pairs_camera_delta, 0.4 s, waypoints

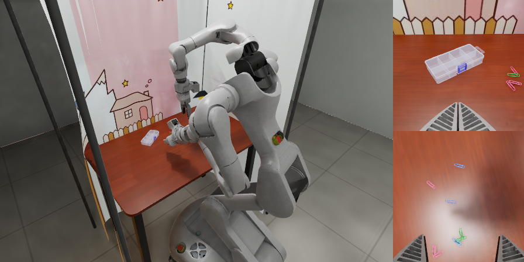R -57 -90 1455, 9 76 65, 44 55 -71, 87. L -179 57 1404, -50 16 85, 78 -36 52, 0. Base. Camera 923, 0 -83 -56

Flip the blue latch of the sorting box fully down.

R: grip=+2 | L: position x=+0 y=+0 z=+0 rotation rx=+0.1 ry=+0.0 rz=+0.0 | base forward=+21 left=+0 turn_left=+0.6
